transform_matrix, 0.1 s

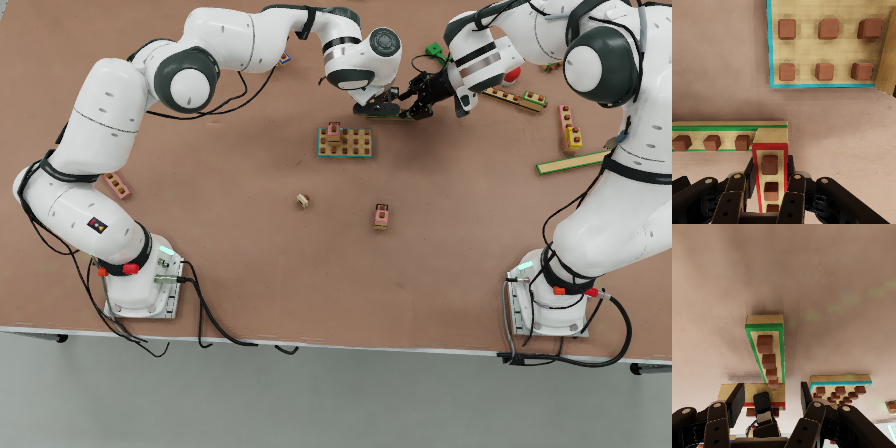R 483 -153 53, -2 72 -70, -100 -2 1, 59. L 500 -68 43, 26 1 -97, -2 100 1, 32. Camera -307 -3 1138, 36 2 -93, 5 -100 -1
right matrix: 0.005 -1.000 -0.024 0.483 -0.697 -0.021 0.717 -0.153 -0.717 0.013 -0.697 0.053; gripper: 0.059
left matrix: -0.967 -0.017 0.256 0.500 -0.014 1.000 0.012 -0.068 -0.256 0.008 -0.967 0.043; gripper: 0.032

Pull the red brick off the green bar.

right matrix: 0.008 -1.000 -0.023 0.485 -0.704 -0.022 0.710 -0.133 -0.710 0.010 -0.704 0.026; gripper: 0.060
left matrix: -0.967 -0.016 0.256 0.500 -0.014 1.000 0.012 -0.068 -0.256 0.008 -0.967 0.043; gripper: 0.000
